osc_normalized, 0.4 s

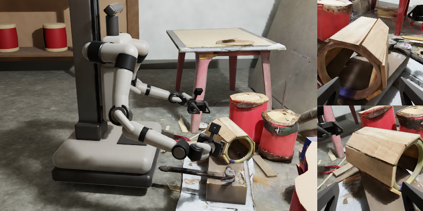R 517 -186 289, 27 96 -8, 93 -28 -23, 69. L 473 206 270, 55 -83 -8, -82 -55 13, 65. Base. Camera 450 -1590 957, -12 93 -34, 99 13 0

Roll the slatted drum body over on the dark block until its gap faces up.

[0.000, 0.000, -0.175, 0.000, 0.000, 0.000, -0.51, 0.000, 0.000, -0.175, 0.000, 0.000, 0.000, -0.42, 0.000, 0.000, 0.000]
